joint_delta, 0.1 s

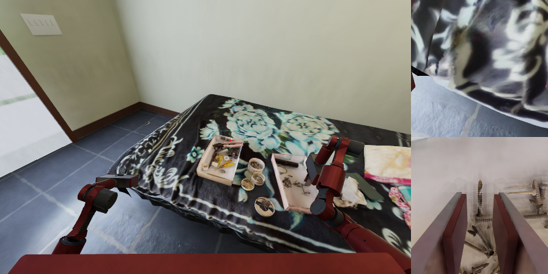R joints 143 -80 -54 -62 -28 111 70, 559 -580 37, -4 -4 -100, -94 35 2, 17. L joints -88 -86 109 -125 13 76 -17, 576 421 71, 74 1 -67, -2 -100 -3, 92. Torso joints 386. Base. Camera 88 2 720, 79 0 -61, 0 -100 0

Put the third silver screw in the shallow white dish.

R495500504501504492502499 B500500500
